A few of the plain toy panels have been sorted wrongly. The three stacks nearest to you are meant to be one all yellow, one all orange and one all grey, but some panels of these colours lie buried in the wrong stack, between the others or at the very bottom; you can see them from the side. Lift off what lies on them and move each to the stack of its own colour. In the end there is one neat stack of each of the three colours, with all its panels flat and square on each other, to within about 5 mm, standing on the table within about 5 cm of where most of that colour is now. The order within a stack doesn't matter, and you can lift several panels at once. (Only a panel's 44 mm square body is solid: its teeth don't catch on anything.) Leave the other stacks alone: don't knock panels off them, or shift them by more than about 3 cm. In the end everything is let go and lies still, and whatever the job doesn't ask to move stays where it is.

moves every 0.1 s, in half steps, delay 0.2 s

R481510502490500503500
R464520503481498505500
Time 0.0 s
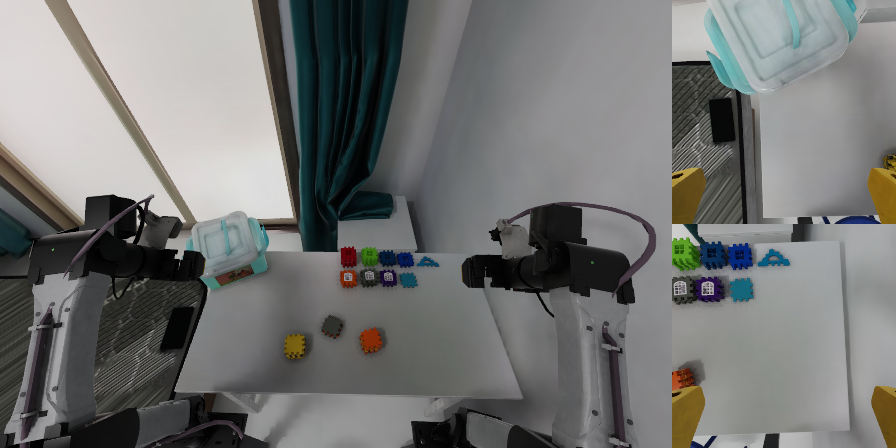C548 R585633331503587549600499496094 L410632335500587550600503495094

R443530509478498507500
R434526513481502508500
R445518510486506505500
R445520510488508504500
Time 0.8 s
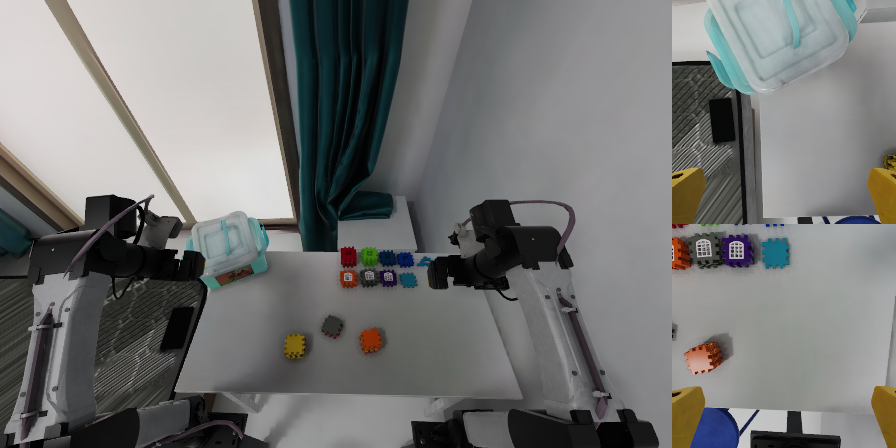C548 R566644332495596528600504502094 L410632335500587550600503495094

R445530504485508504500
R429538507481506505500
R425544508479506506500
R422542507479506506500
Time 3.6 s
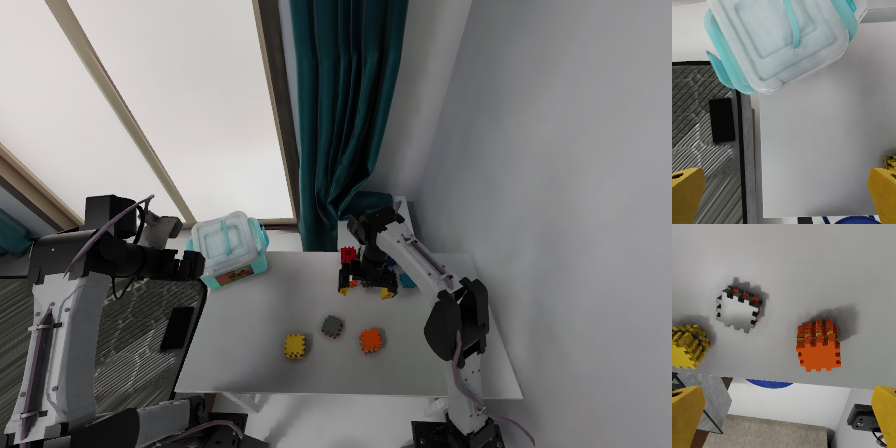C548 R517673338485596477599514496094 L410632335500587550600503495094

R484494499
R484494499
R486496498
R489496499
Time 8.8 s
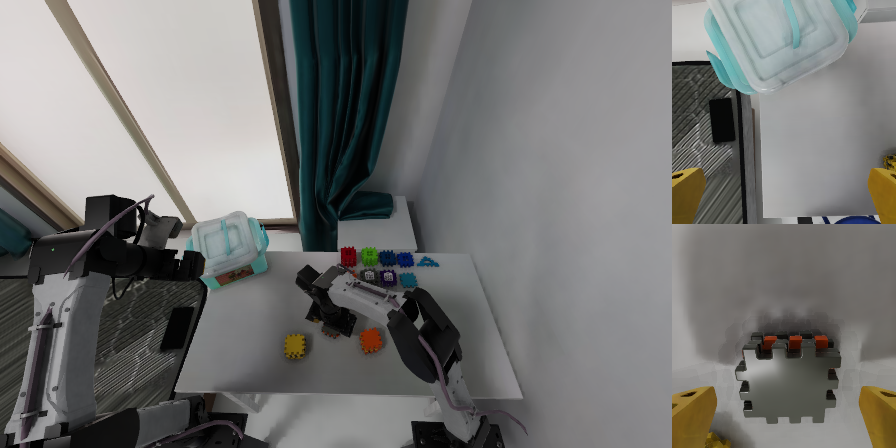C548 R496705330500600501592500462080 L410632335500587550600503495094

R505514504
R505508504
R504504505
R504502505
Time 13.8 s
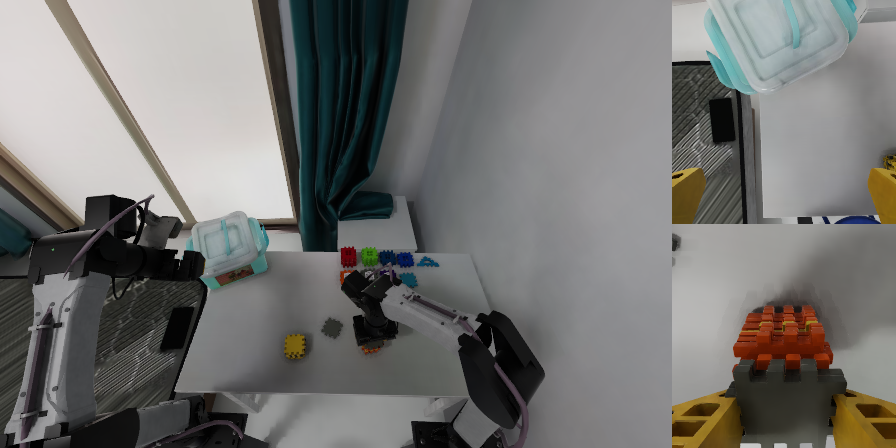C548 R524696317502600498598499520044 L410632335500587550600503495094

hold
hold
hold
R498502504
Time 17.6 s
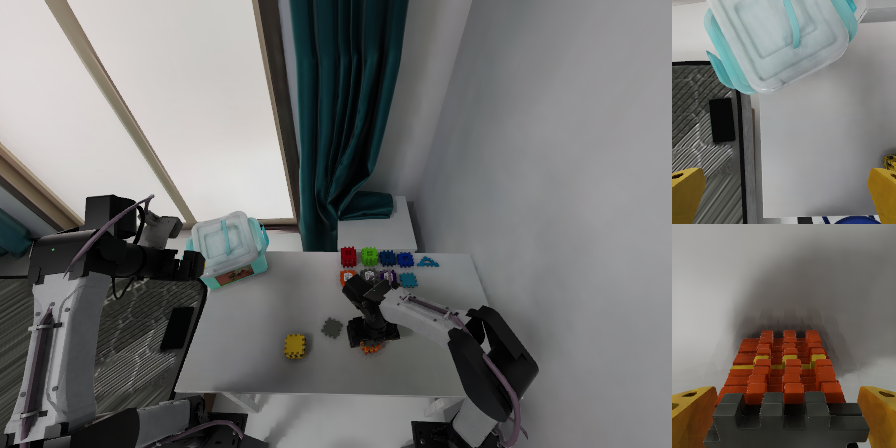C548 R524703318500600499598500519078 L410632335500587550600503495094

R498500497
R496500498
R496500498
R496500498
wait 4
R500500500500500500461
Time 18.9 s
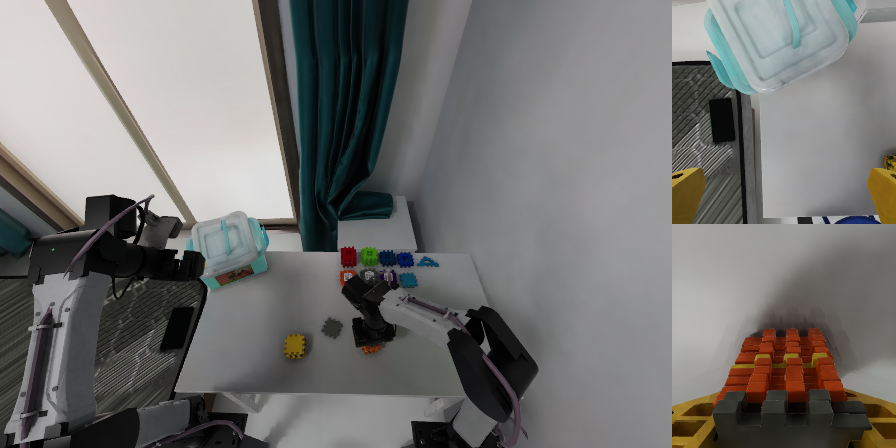C548 R523703318500600499598500518044 L410632335500587550600503495094

hold
R498488504502500503506
R493478508508500507500
R485462507508500507500
R475446504506502505500
R454422506506506505500
R433404511509508508500
R419412513509510508500
R418432505506510505500
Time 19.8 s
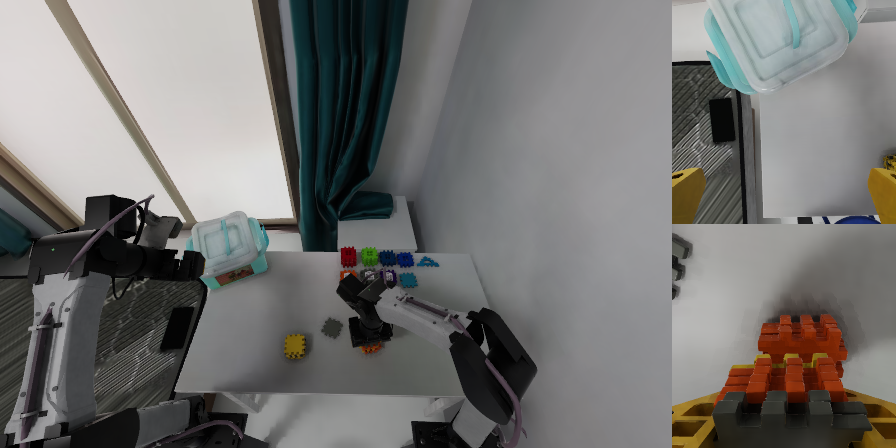C548 R519697317500600499598500518044 L410632335500587550600503495094

R419450500501512502500
R447468500501510502500
R442474504502512503500
R433478502501512502500
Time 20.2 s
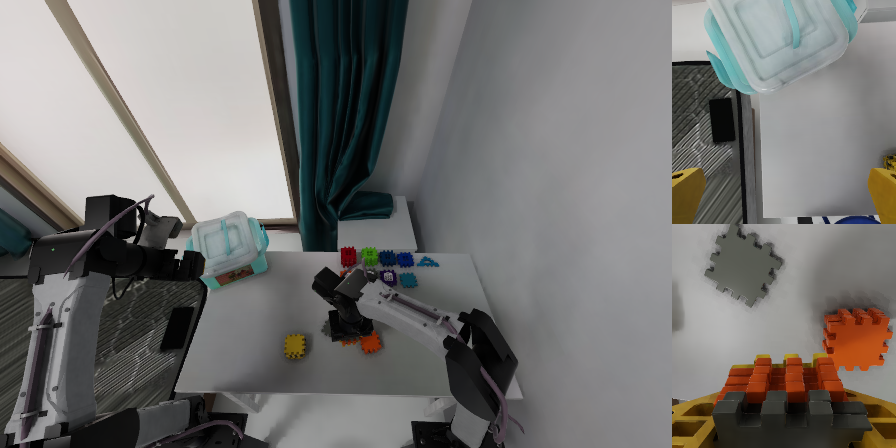C548 R506687317498600501599502516044 L410632335500587550600503495094

R413478499501510502500
R439482499501508502500
R441488503501510502500
R436494502501510502500
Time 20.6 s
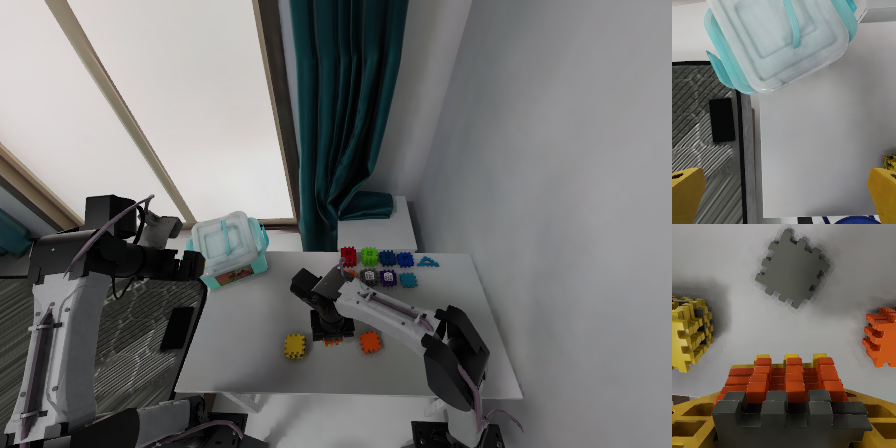C548 R495686316499600500599501513044 L410632335500587550600503495094

R416500499501510502500
R444498496503508500500
R448502498503508500500
R451500502501508502500
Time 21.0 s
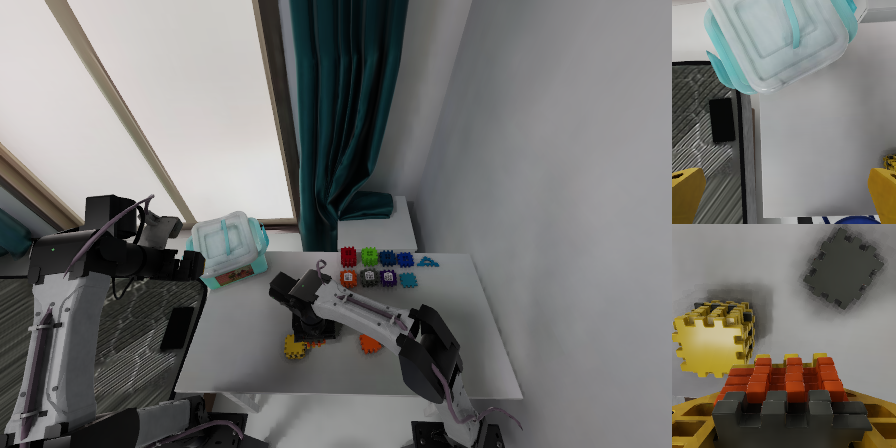C548 R484688315499600499599501510044 L410632335500587550600503495094

R445504504501508502500
R460504501503506500500
R468502502501506502500
R472498504501506502500
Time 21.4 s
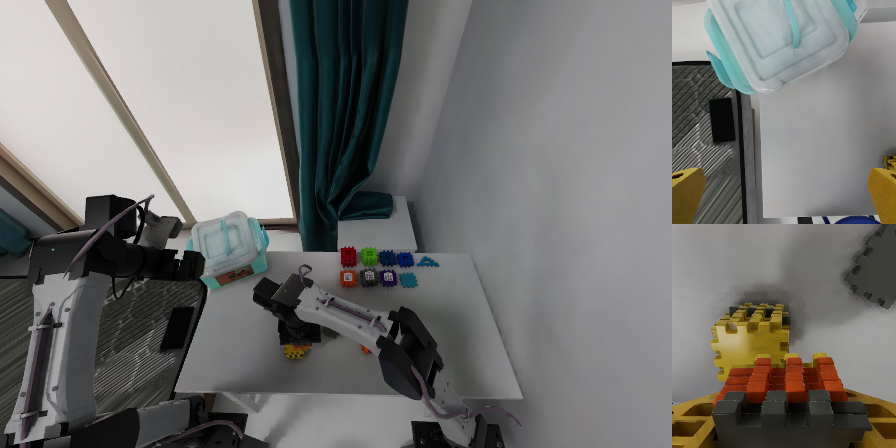C548 R476690314499600499600501507044 L410632335500587550600503495094

R475498504
R478500502
R483498501
R490498503
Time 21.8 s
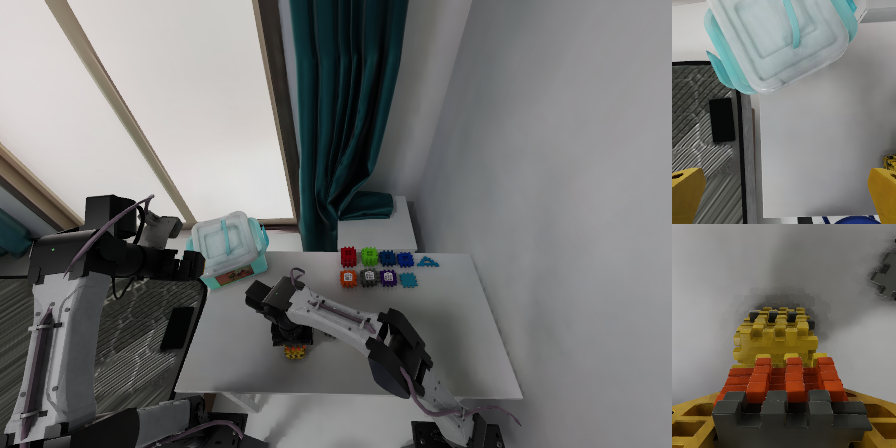C548 R471692314499600499600501505044 L410632335500587550600503495094

R494500505
R496504505
R500506503
R500506503
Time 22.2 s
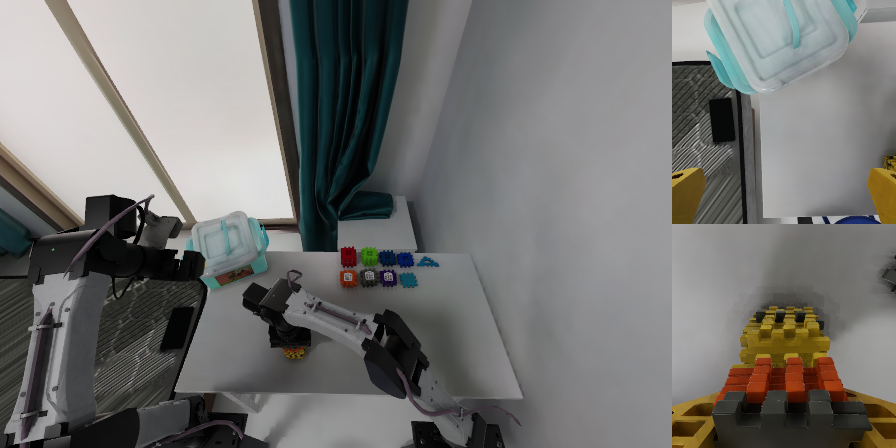C548 R470693314499600499600501505044 L410632335500587550600503495094

R503506500
R503504500
R503504500
R501504502
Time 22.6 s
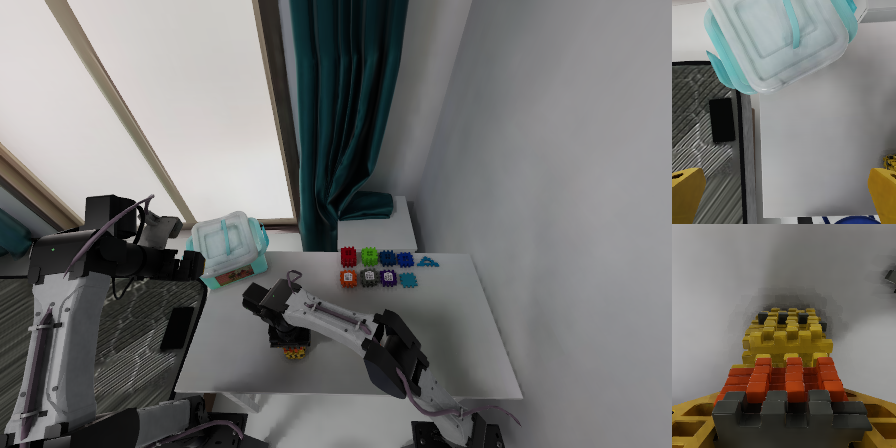C548 R470694314499600499600501504044 L410632335500587550600503495094

hold
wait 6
R502504506
R503508510
R503508510
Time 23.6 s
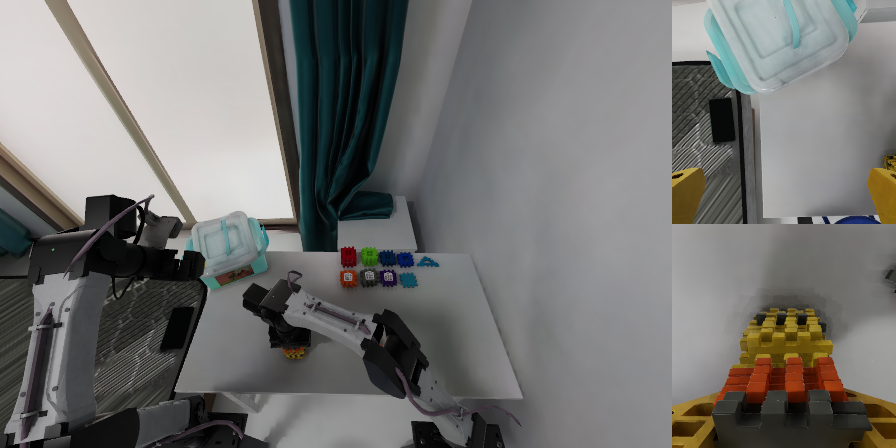C548 R470694314499600499600501504044 L410632335500587550600503495094

R503510508
R503510508
R505506506
R505504506
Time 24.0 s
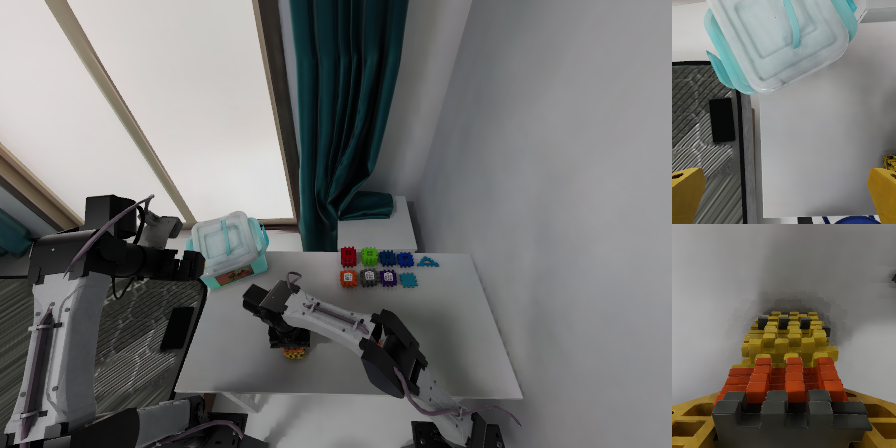C548 R469696314499600499600501504044 L410632335500587550600503495094

R504500505
R504500505
R504500505
R505500506
R504498505
R502498506
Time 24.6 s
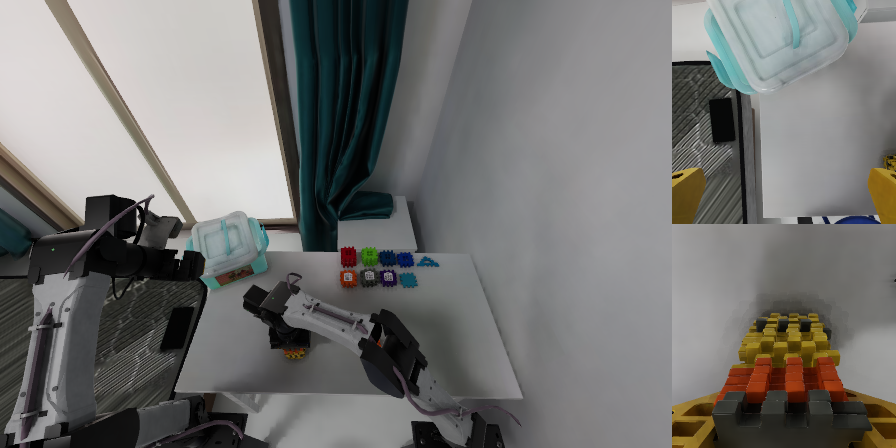C548 R470697314499600499600501504044 L410632335500587550600503495094

R502498506
R501498504
R500498503
hold
hold
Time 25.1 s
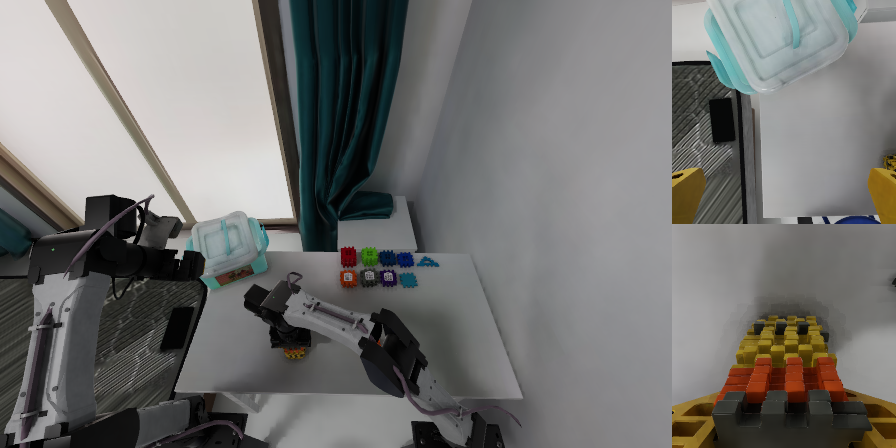C548 R470697314499600499600501504044 L410632335500587550600503495094

hold
R500498500500500500536
R500500500500500500536
R502494499500500500519
R504490499
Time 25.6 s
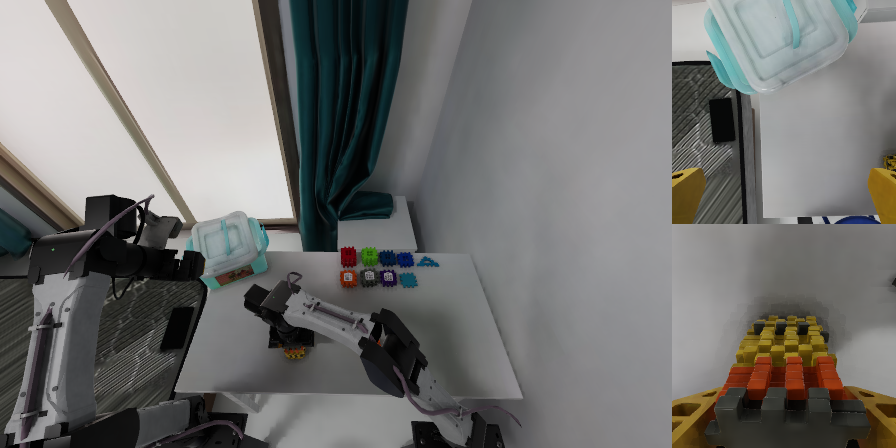C548 R470697314499600499600501505078 L410632335500587550600503495094

R504490499
R503490500
R503490500
R500490500
R500490500
R500490500
R500490500
R500490500
R500490500
R498490501
R498490501
R497490502
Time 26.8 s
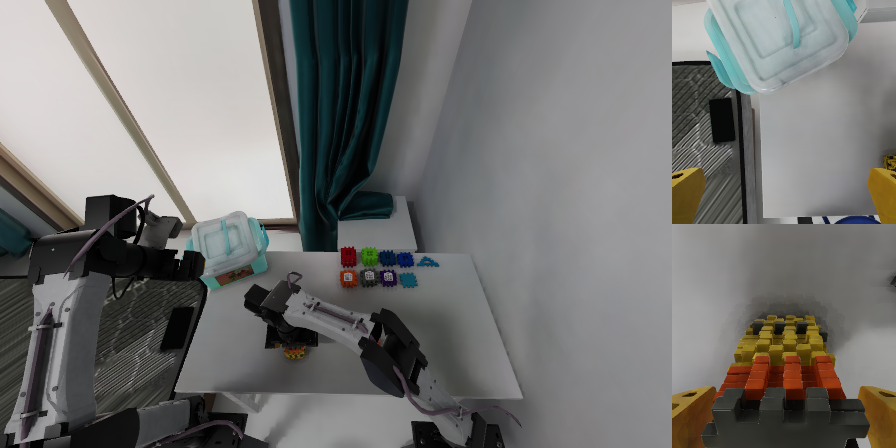C548 R470697314500600499600500505078 L410632335500587550600503495094

R497492502
R498492501
R498494501
R500496500
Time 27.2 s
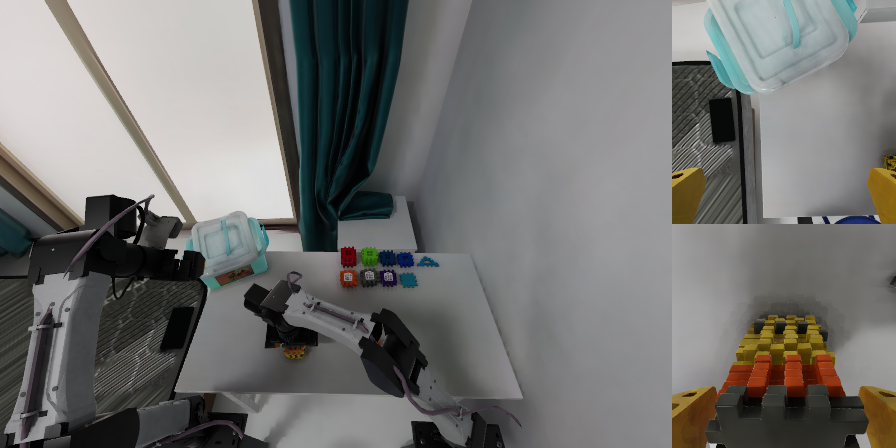C548 R470696314500600499600501505078 L410632335500587550600503495094

R500494500
R500494500
R500494500
hold
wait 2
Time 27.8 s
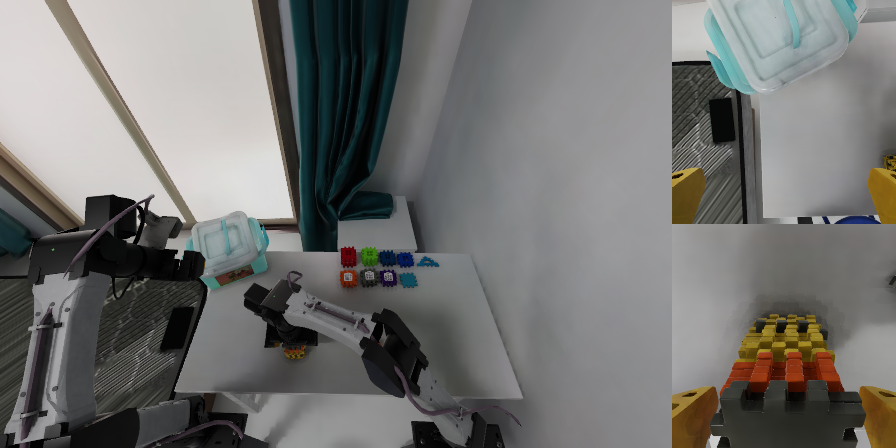C548 R470696314499600499600501505078 L410632335500587550600503495094

hold
R500500500500500500461
R500500500500500500461
R500500500500500500481
hold
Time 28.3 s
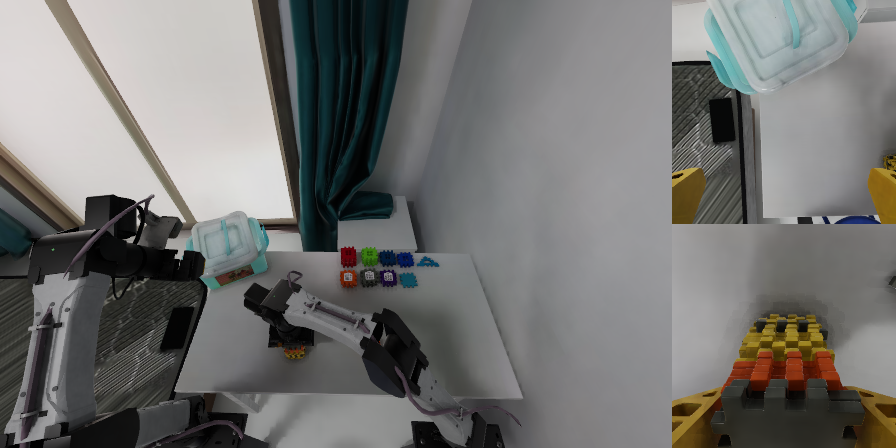C548 R470696314499600499600501505044 L410632335500587550600503495094

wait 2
R496484501504500505506
R492468503505500509500
R506458505505498509500
R522456503504496505500
R551464504500494500500
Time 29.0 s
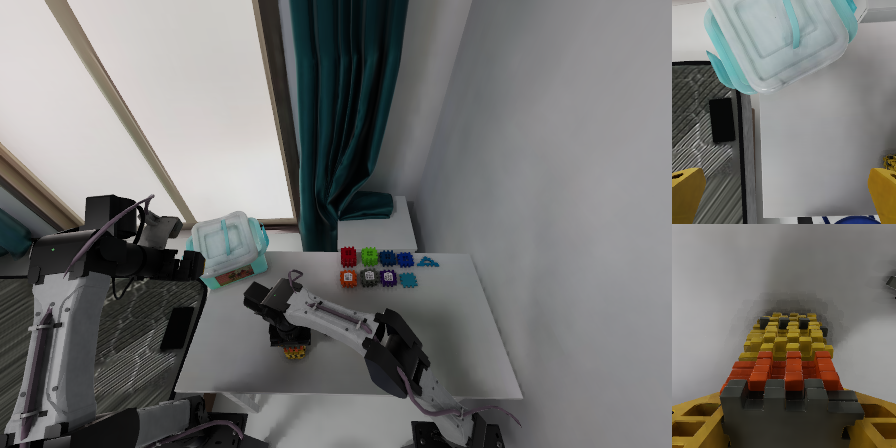C548 R470693315497600500600503505044 L410632335500587550600503495094

R572476502498492494500
R563492499497492492500
R566504500498492494500
R574514498498490494500
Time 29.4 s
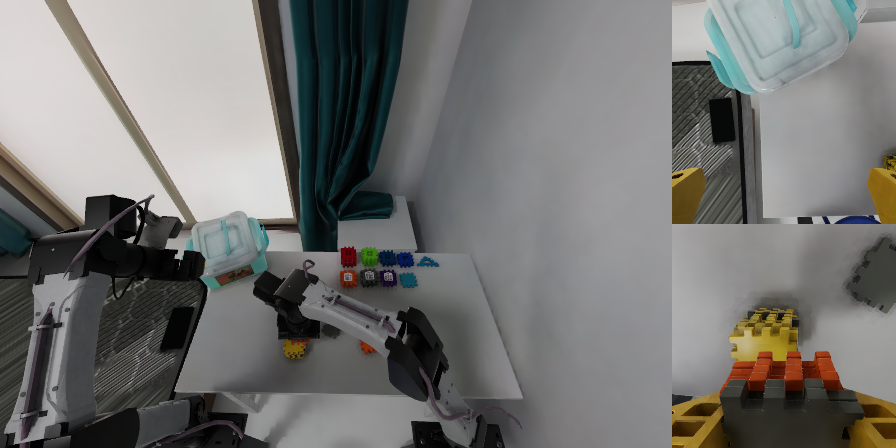C548 R476684316493600502600506506044 L410632335500587550600503495094

R586518499498490494500
R584522503499490496500
R582528502499488496500
R581536500498488494500
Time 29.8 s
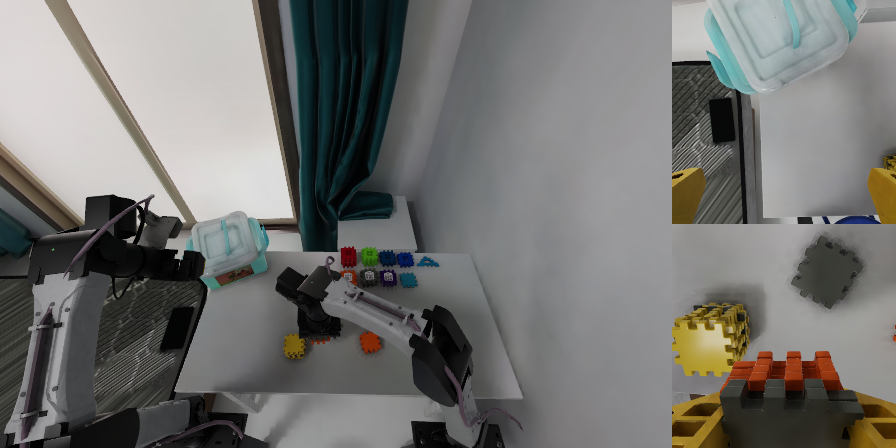C548 R490684317496600501600504508044 L410632335500587550600503495094

R582544502496488495500
R580546501496486495500
R580548499496486495500
R573546496496486495500
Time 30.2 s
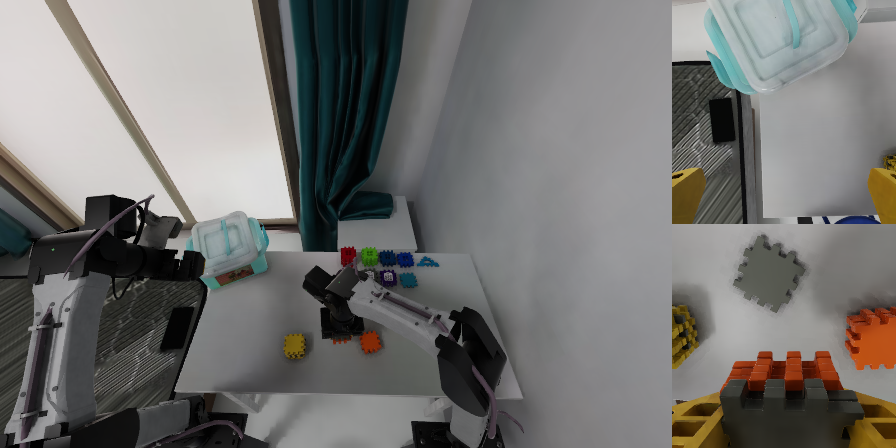C548 R504687318497600501599503510044 L410632335500587550600503495094

R565544495496488495500
R553540497498488497500
R539534495498490497500
R534530494498490497500
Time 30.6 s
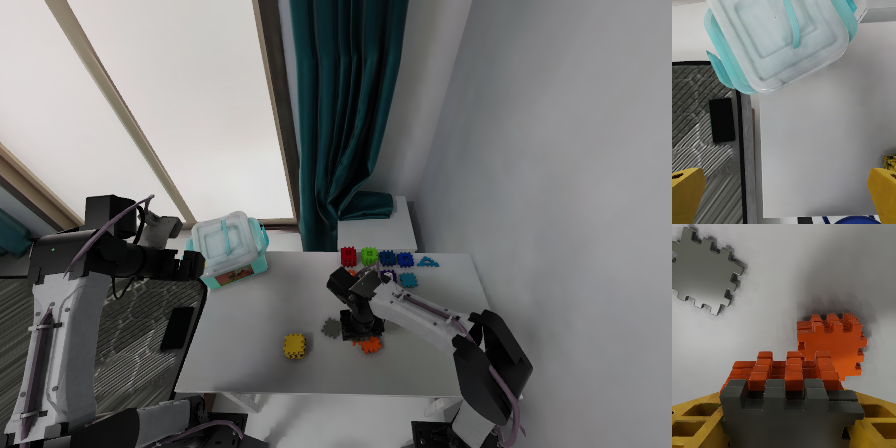C548 R515692318498600501599502514044 L410632335500587550600503495094

R529526495498490497500
R528526496496492495500
R524526494498494497500
R518524494498494497500
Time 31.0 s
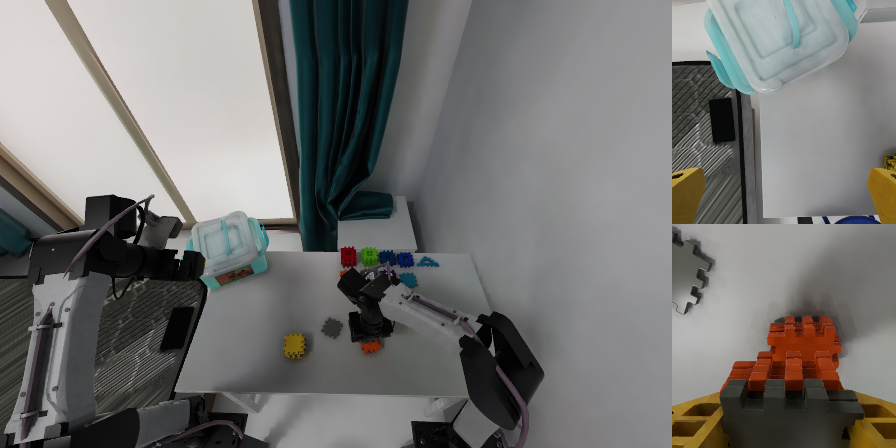C548 R521694319498600500599502517044 L410632335500587550600503495094

R512526493498496497500
R509530495
R508534494
R508532491496498495500
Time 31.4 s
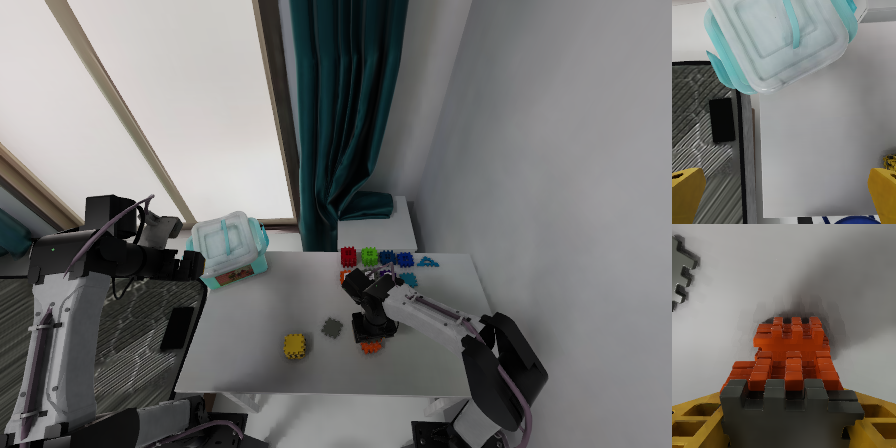C548 R522696319497600501598502519044 L410632335500587550600503495094

R507528492496498495500
R507526492496498495500
R507526492496498495500
R507524492496498495500
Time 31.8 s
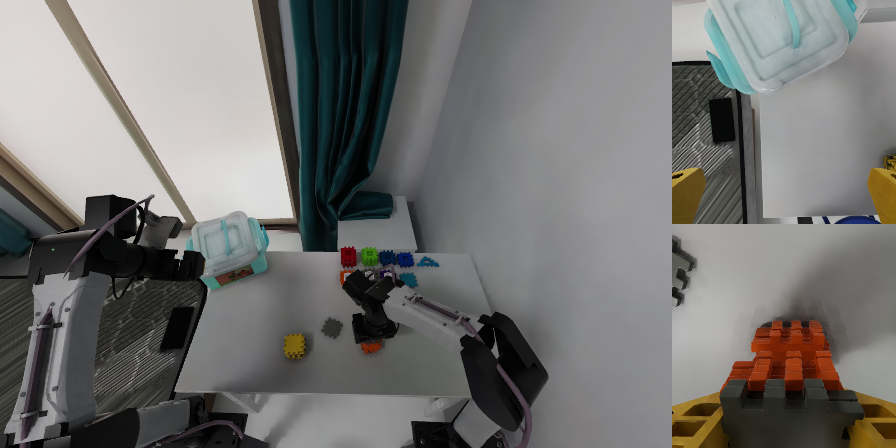C548 R523697319497600501598503519044 L410632335500587550600503495094

R507524492495498496500
R505520494495498496500
R504516495495498496500
R502514496
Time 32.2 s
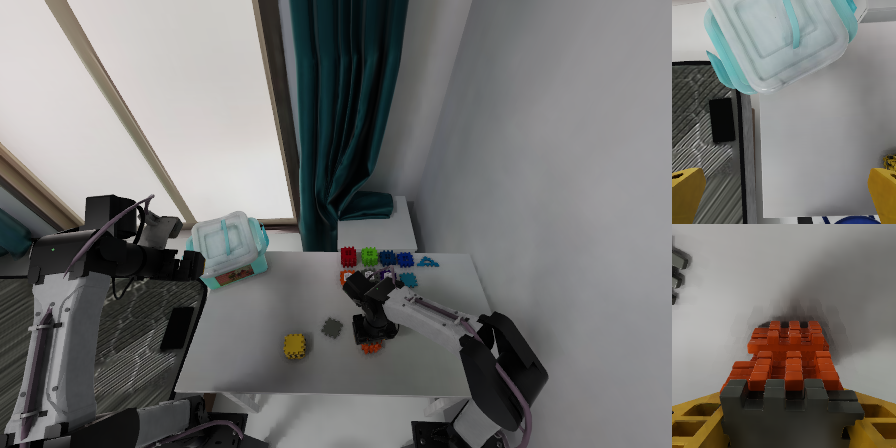C548 R523698318498600501598502519044 L410632335500587550600503495094

R502510496
R502504499
hold
hold
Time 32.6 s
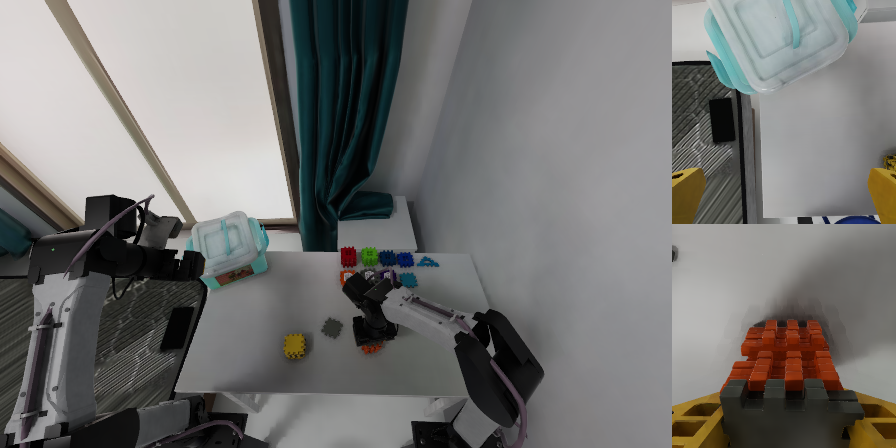C548 R524700318499600499598501520044 L410632335500587550600503495094

hold
R498504501
R498508501
R498512501
R500514500
R502510499
R502506499
